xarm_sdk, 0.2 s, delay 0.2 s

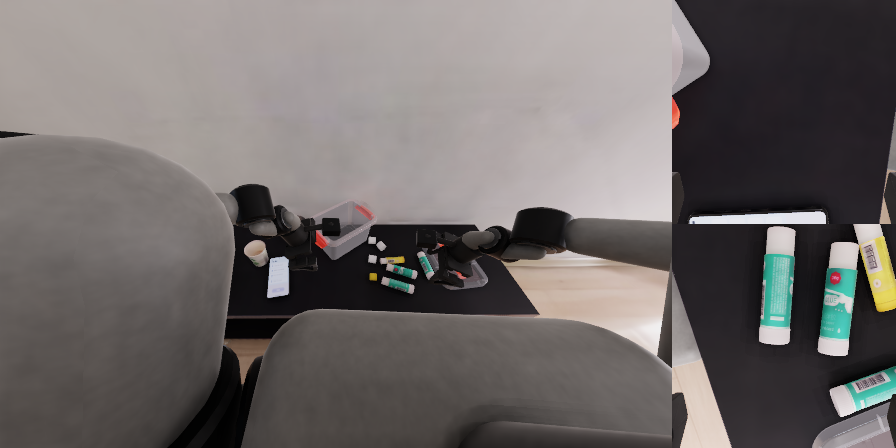R 351 -198 167, 15 30 -94, 97 -22 8, 90. L 367 135 184, 11 -32 -94, -99 -13 -7, 89. Base. Camera 61 60 623, 70 2 -72, 4 -100 0
right.set_servo_cartesian([351.3, -197.8, 167.5, 174.9, -18.9, 78.6])
right.set_gripper_position(846)
left.set_servo_cartesian([367.4, 134.6, 184.0, -175.8, -19.6, -83.9])
left.set_gripper_position(842)
base.move(0.0, 0.0, 0.0)

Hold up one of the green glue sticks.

right.set_servo_cartesian([363.4, -209.4, 166.0, 171.6, -33.1, 72.2])
right.set_gripper_position(845)
left.set_servo_cartesian([380.7, 110.8, 181.6, -175.1, -33.2, -78.3])
left.set_gripper_position(839)
base.move(-0.2, 0.0, 0.0)
